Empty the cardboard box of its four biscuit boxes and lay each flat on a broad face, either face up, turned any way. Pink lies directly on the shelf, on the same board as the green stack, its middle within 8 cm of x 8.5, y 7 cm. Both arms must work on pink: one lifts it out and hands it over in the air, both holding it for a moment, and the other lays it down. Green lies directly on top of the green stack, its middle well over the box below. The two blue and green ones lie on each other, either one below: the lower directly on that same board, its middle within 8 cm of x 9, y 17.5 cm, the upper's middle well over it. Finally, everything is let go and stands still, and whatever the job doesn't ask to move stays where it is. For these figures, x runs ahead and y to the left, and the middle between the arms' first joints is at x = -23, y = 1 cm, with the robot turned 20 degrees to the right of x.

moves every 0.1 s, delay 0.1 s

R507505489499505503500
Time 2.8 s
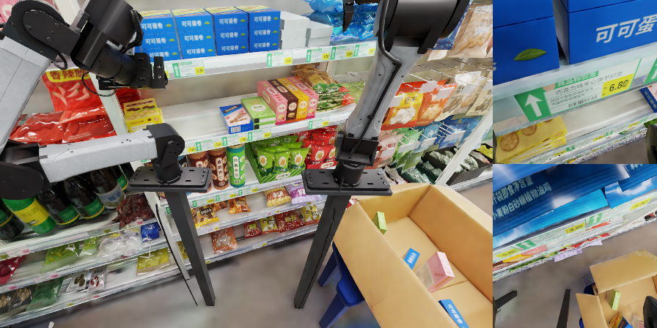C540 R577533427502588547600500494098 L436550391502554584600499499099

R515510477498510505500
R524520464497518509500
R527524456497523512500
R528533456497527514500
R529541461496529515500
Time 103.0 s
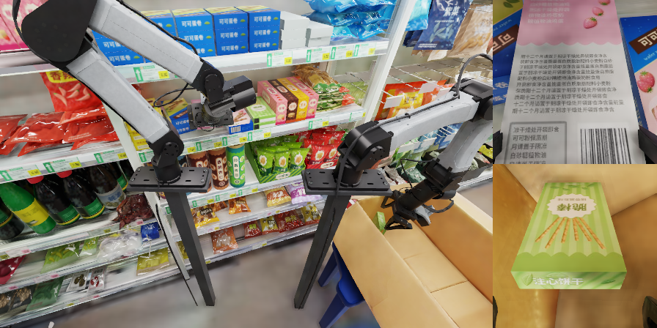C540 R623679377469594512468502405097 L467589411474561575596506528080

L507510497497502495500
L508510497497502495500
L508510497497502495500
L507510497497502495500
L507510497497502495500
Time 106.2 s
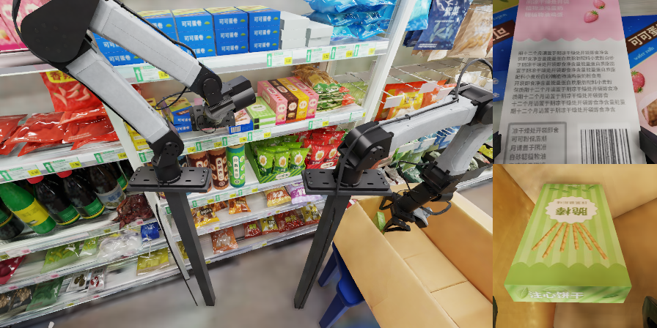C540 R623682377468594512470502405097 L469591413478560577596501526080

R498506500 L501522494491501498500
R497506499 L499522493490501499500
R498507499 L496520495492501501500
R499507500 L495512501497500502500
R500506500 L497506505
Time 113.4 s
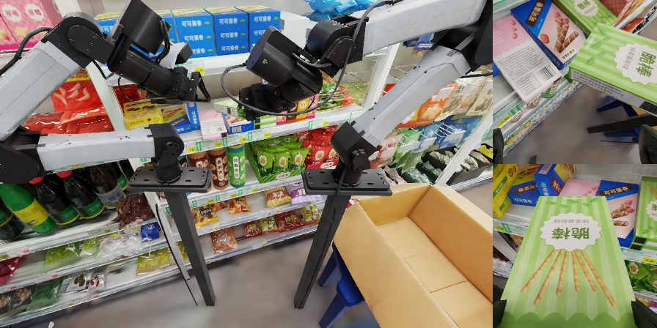C540 R499566382451557566583506556075 L465561386546567558587477457089

R485488554522516514500 L498484503505499496500
R498489560517518514500 L497484504505497496500
R505492558515517513500 L497484505505497496500
R510493549512514512500 L498484504505498496500
R512494540510512510500 L500484503505500496500
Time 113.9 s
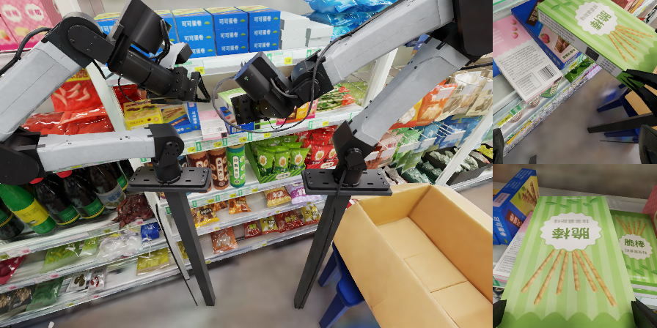C540 R498574401465542584591495541075 L465561386546567558588477457089

R507490527508508510500 L500484503505500496500
R503488518506505510500 L500484503505500496500
R499485510505502510500 L500484503505500496500
R498485507504502510500 L500484503505500496500
R498486505504501509500 L499484503505500496500
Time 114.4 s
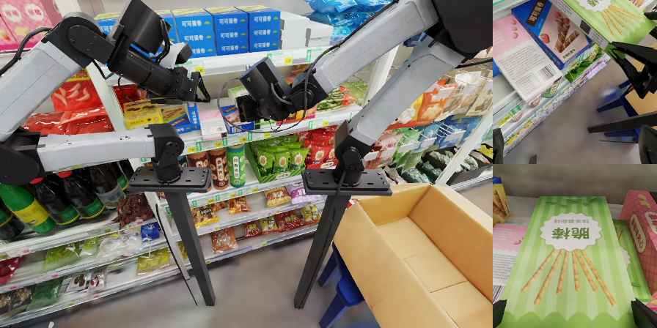C540 R502576409472538588594494533075 L465561386546567558587477457089

R498487504504501509500 L499485503505500496500
R499487504503501509500 L499488503504499497500
R499488504503501508500 L498491504503498498500
R499488504503501508500 L498492504503497498500
R499488504503501508500 L498492504503498498500
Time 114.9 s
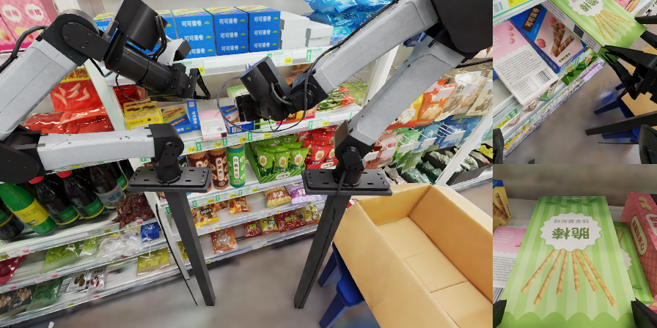C540 R501575409471537588594494533075 L466559386548565558586476455089

R500488504503501508500 L498493504503498498500
R500488504503501509500 L498493504503498498500
R500488504503502509500 L498493504503497498500
R499487504503502509500 L497493504502496498500
R499487504503502509500 L497493504502497498500
R499487504503502509500 L498493503502498498500
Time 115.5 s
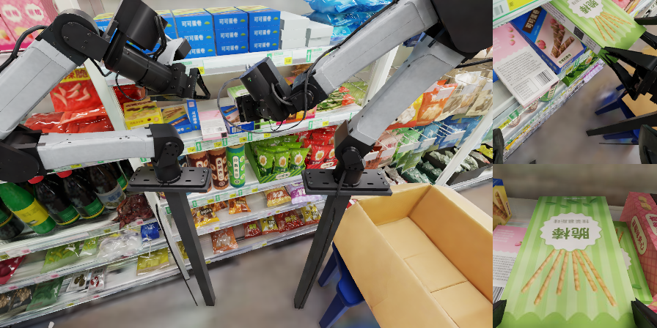C540 R502576409471537588594494533075 L466559386548565559586477455089

R499487504503502509500 L498493503502498498500
R499486504503502509500 L497493504502497498500
R499486504503502509500 L497494504502496498500
R499487504503501508500 L497494504501496498500
R500488504503501508500 L496494504501496498500
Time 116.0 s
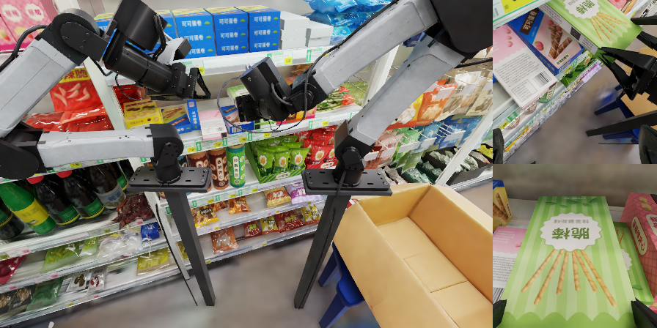C540 R501575409471537588594494533075 L466559386549565558585477453089

R500488504503501508500 L497494503501496498500
R500489503502501507500 L496495504502496498500
R500488503502501507500 L496495504501495499500
R499488503502501507500 L496495504501496499500
R499488503502501507500 L497495503501496499500
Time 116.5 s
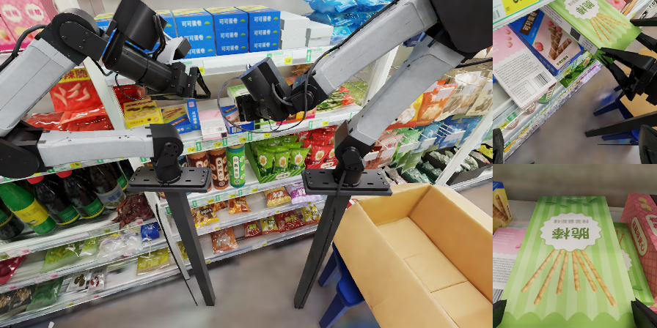C540 R501575410471536589594495533075 L466558386549564559586476454089

R499488503502501507500 L498495502501497499500
R499488503502501507500 L498495502
R499488503502501507500 L499495501
R499488503502501507500 L501495500
R499490502502501506500 L502495500
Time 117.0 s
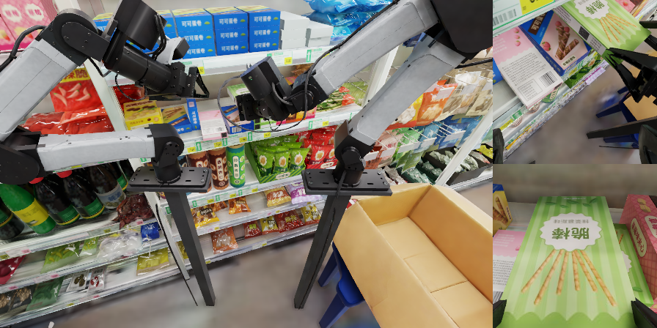C540 R501574410471535589594496533075 L465559387547565560587477457089

R500494501501501504500 L501494501
R500497501 L501494501
R500497500 L501494501
R500497501 L501494501
R502501505 L501494501
R503505509 L501494501
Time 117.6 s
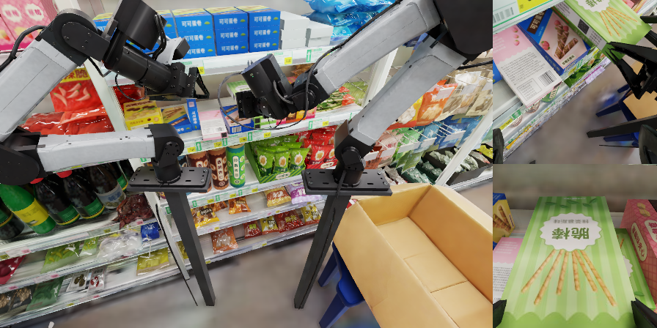C540 R501573410470534589595499532075 L465559387547565560587477457089

R505513515501501502500 L501494501
R505520518 L501495501
R504524520501499500500 L501496501
R502521521 L501498501
R499516520502498504500 L501498501
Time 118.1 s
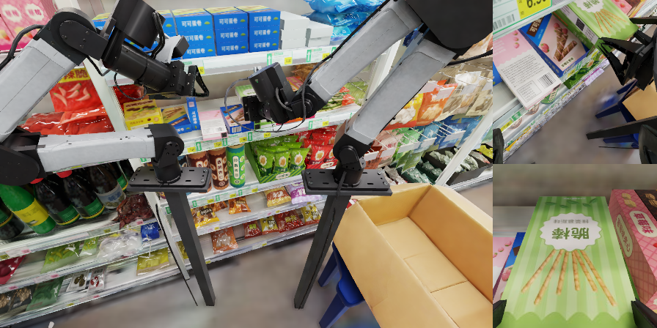C540 R506580418476534591596498527075 L465558387547564560587477457089

R498511518503498505500
R495504511503497505500
R495503509503497505500
R495503507503497504500
R497506506502498502500
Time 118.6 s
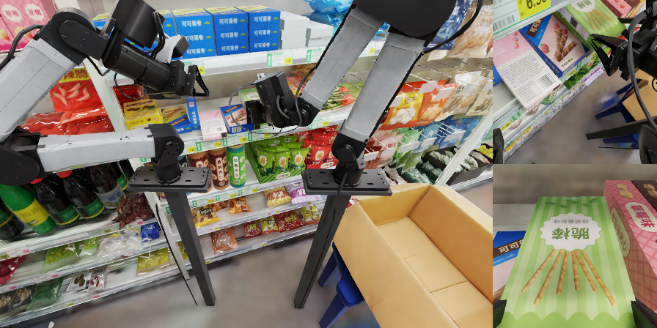C540 R508586424477533592597499525075 L465558387548564560587476457089

R498507504
R497505504501498502500
R498506504
R499507504
R499507504500499501500
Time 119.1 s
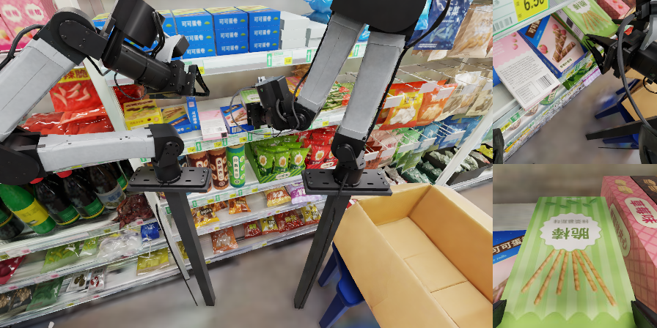C540 R509589426477532592597500524075 L465557387548564560587476456089

R498506502
R497504501
R497502500
R497502500
R497502500
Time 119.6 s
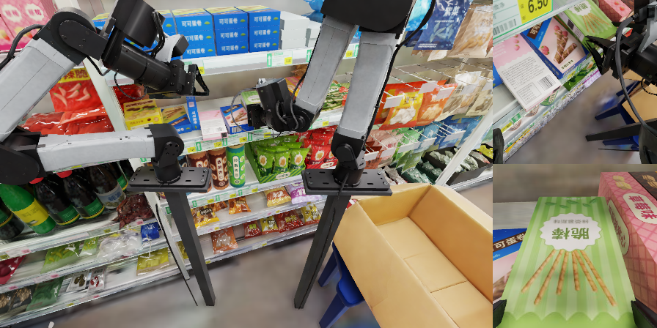C540 R509590427478531592597500523075 L465557387548563561587476457089

R498503499
R498503499
R498503499
R498503499
R498503499
R498503499
R498503499
R498503499
R498503499
R499503499
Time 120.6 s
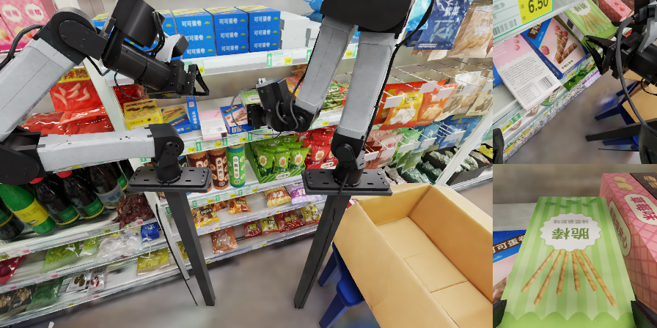C540 R509590427477531592597501524075 L465557387548563561587476457089

R499503499
R499503499
R499503499
R499503499
R499502499
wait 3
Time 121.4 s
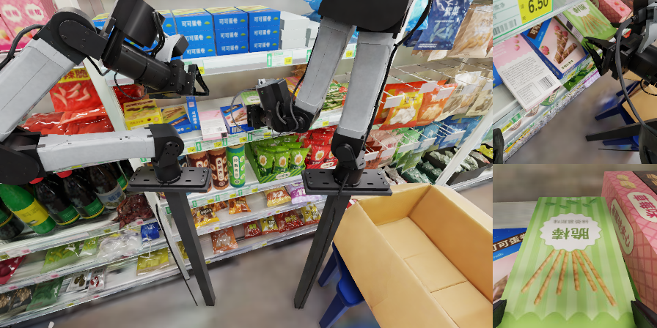C540 R509590427476531592597501525075 L465557387548563561587476457089

hold
R500501500500500500516
R500501500500500500516
R500501500500500500511
R501502500
R501503499
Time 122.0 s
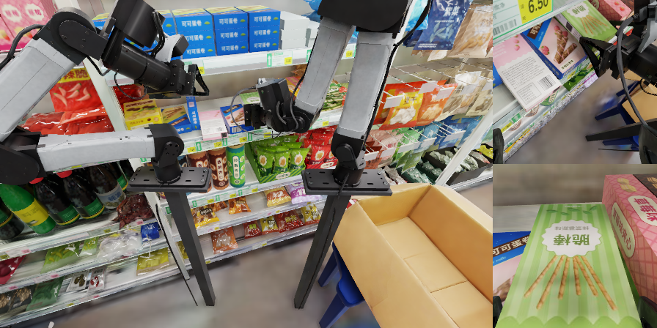C540 R508589427476530592597502525090 L465557387548563561587476457089

R501504499
R503503495
R504501492
R507499486498502497500
R510495482498503497500
R512494476498504496500
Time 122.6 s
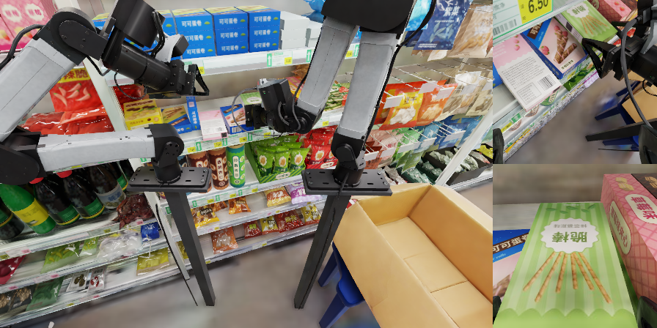C540 R509588425475530592597502526090 L465557387548563561587476457089

R517498474496506495500
R520501471496507493500
R522501470496507492500
R522500469497507491500
R523497469497508490500
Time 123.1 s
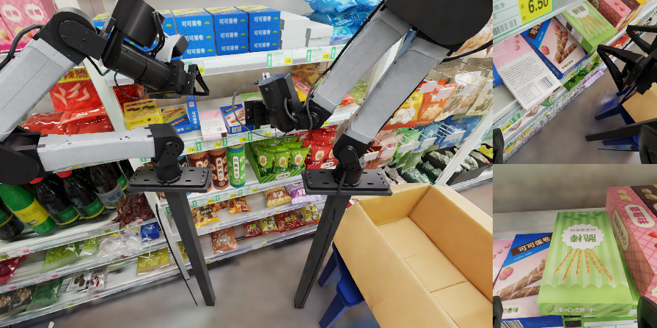C540 R509581415473529592596505527090 L465557387548563561587476457089

R520492472498507491500
R516484476499507493500
R512479482501506495500
R510479487501505496500
R512485492501505496500
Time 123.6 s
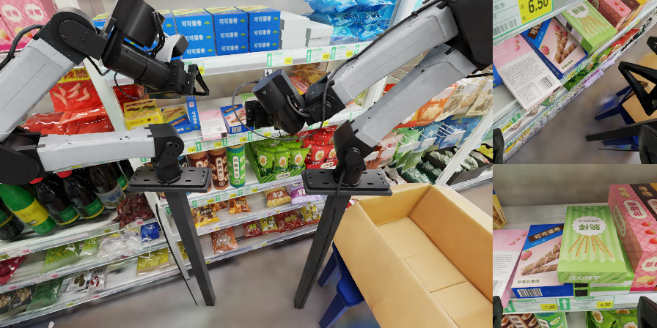C540 R509576404472531591596504528090 L465557387548563561587476457089

R512487496502505496500
R511490498502505496500
R510491500502504497500
R508491500502504498500
R508490500503504498500
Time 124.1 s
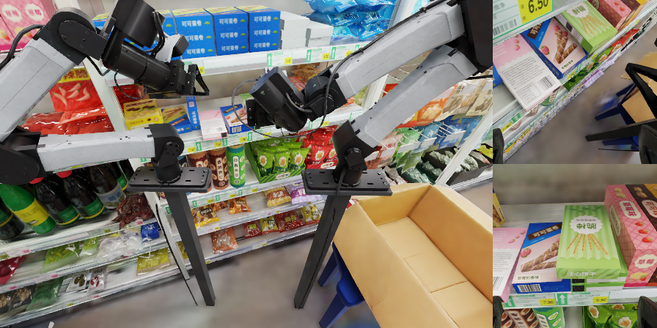C540 R510575402474533591596502527090 L465557387548563561587476457089

R507490500503504498500
R507490500503503498500
R506490501502503499500
R506490501502503499500
R506490501502503498500
R506491500502503498500
R506491500502503498500
R506491501502503498500
R506490501502503498500
R506490501502503499500
R506491500502503499500
R506490500502503499500
R506491501502503498500
R506491501502503498500
R506490501502503498500
R506491500502503498500
R506490500502503498500
R506490501502503499500
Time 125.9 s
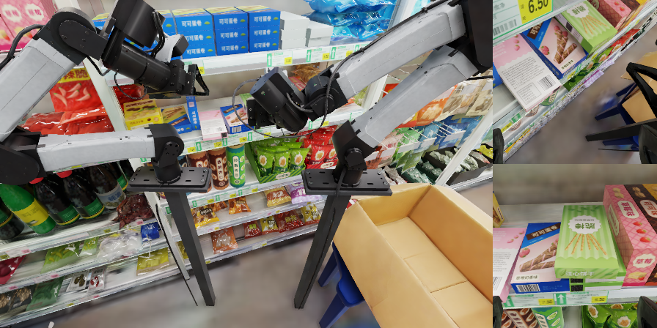C540 R510575402474533591596502527090 L465557387548563561587476457089

R505490501502503499500
R505490501503503499500
R505490501503503499500
R505490501502503499500 L499491499502500497500
R505490501502503499500 L497481499503500494500
R492491502503502499494 L494465496506501488500
R478491503504500499494 L489455495509500484500
R457490506505497501487 L483455494509498483500
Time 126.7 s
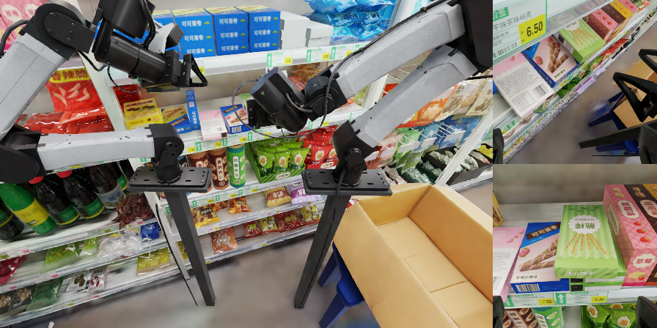C540 R510575402474533591596502527087 L464550386554557563584471454089

R440489508506495502487 L482458494509497485500
R429489509507493504489 L486471495506498490500
R422489510508492506500 L489482496504498494500
R421493511508491507500 L494494497502499498500
R420496511508490507500 L496499498
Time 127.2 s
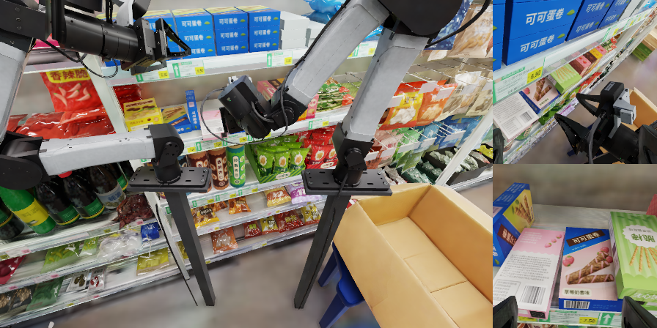C540 R487580405469529590594495534070 L460535384562540568578460451089

R425500512507491508500 L497502499
R430505514506491508500 L498502499
R444511517504494507500 L498502499
R455515520502496505500 L498502499
R469511519501498504500 L498502499
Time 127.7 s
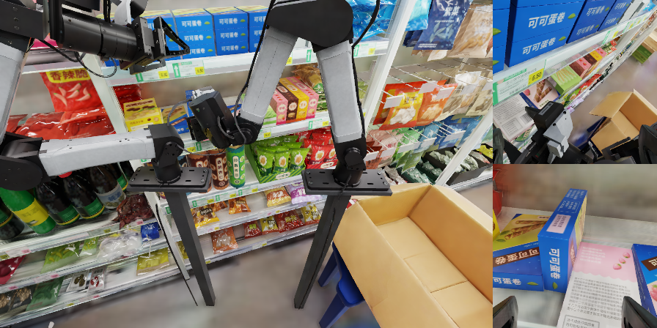C540 R462588411459523589590496542070 L459534384562539568578460452089

R477507518500499504500 L498502499
R484501512500499503500 L498502499
R486499508 L498502499
R489498503 L498502499
R491499501 L499502499
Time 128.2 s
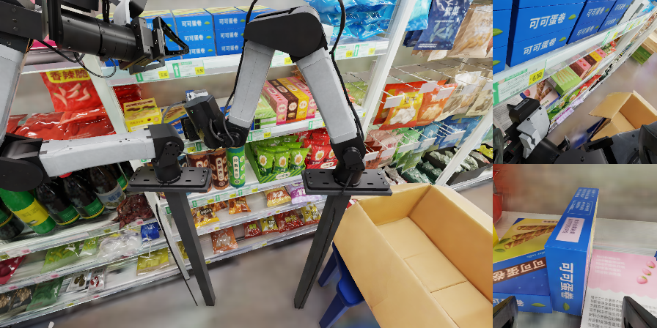C540 R457590416458521589590499543070 L459534384562538568578460452089

R493501501 L500503499
R493501501 L500503499
R494501501 L500503499
R494501501 L500503499
R494501501 L500503499
R494501501 L501503499
R494501501 L501503499
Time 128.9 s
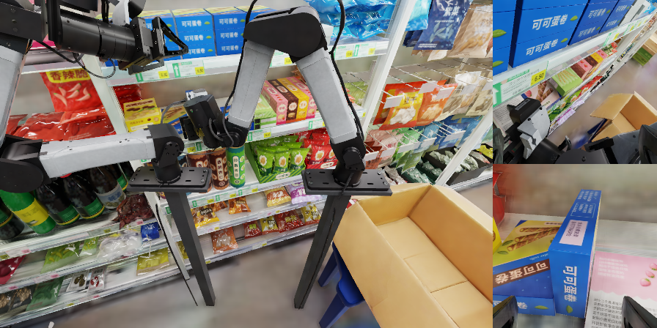C540 R456590416458520588590500543070 L459534384561538569578460452089

R495501501 L501503499
R497502500 L501503499
R499503500 L501503499
R500504500 L500503499
R501504500 L500503499
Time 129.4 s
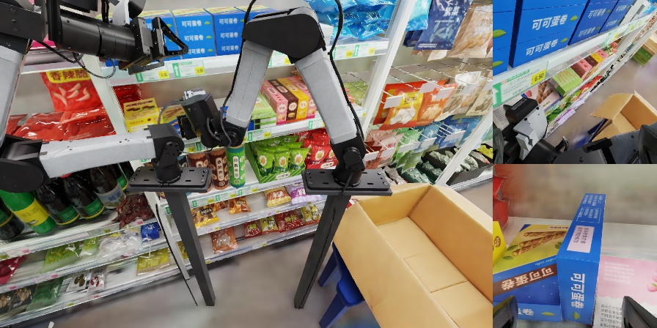C540 R454589417457520588590501543070 L458534384561538569578461452089

R501504500 L500502500
R501504500
R501504500
R501504500
R501504500
R501504500
R501504500
R501503500
R501503499
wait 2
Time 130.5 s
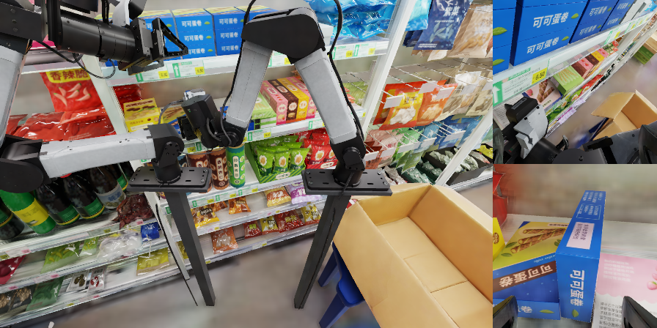C540 R454590417457520588590500543070 L458534384561539569579461452089

hold
R500502503500502500500
R499503507500505500500
R499504514500509500500
R501505518500511501500
R505504516500511501500
R507504514500511501500
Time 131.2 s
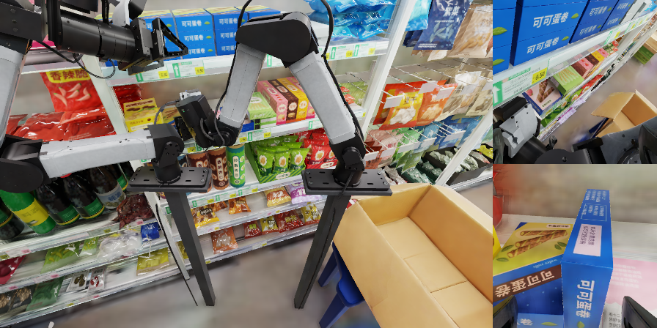C540 R452592420461521590592499540070 L458535384561539569579461452089

R507503512500510501500
R505501512500509502500
R506501510500508502500
R507502510501508502500
R506502510501507501500
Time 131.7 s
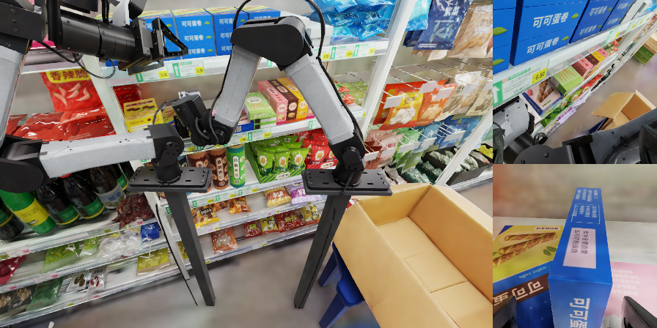C540 R451593424466521592594499535070 L458535384561539569579461452089

R506502509501507501500
R506500508500506502500
R505499506500506502500
R506499504500505502500
R506499503501505502500
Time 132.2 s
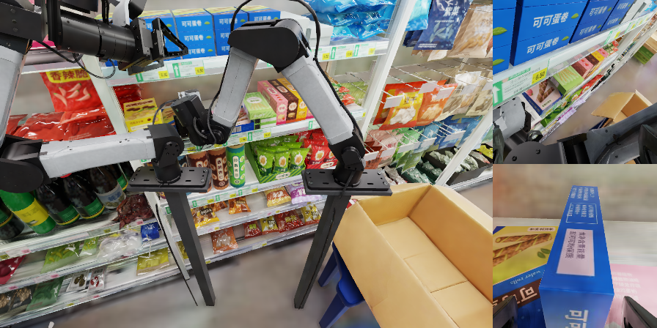C540 R451594426469521593595498532070 L458535384561539569579461452089

R507500503501505502500
R507499503501505502500
R506498503501505502500
R506497503501505502500
R506497503501505502500
